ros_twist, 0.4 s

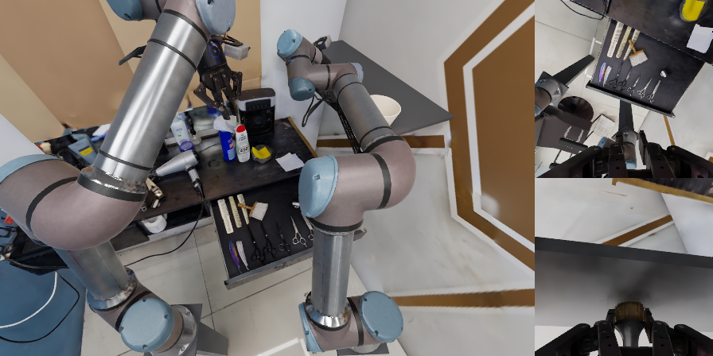R 772 -305 463, 41 -71 -58, 86 50 0, 39. L 431 78 554, -33 -28 -90, 65 -76 0, 22. Camera -88 -5 921, 62 -2 -78, -3 -100 0

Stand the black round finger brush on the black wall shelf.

right_twist: {linear: {x: 0.002, y: 0.000, z: -0.009}, angular: {x: 0.00, y: 0.00, z: 0.00}}
right_gripper: {position: 0.000}
left_twist: {linear: {x: 0.000, y: 0.000, z: 0.000}, angular: {x: 0.00, y: 0.00, z: 0.00}}
left_gripper: {position: 0.022}
